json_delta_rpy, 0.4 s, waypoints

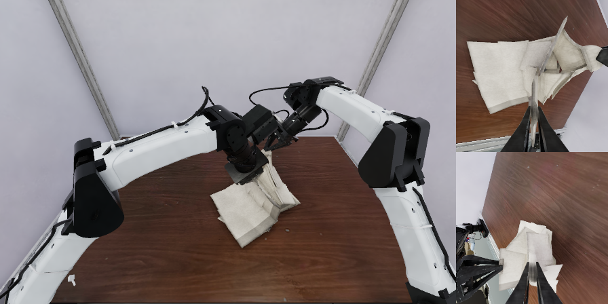R 427 -128 176, -10 64 -76, 55 -60 -58, 10. L 310 -68 160, 30 -33 -90, 38 -82 43, 11. Camera -79 6 575, 77 0 -63, 0 -100 0

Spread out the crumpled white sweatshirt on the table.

{"right": {"position": {"x": 5.0, "y": -11.9, "z": -7.4}, "rotation": {"roll": 2.3, "pitch": 0.7, "yaw": -1.7}, "grip": 0.00}, "left": {"position": {"x": 14.6, "y": -28.5, "z": -2.1}, "rotation": {"roll": -6.1, "pitch": -3.1, "yaw": 3.4}, "grip": 0.00}}
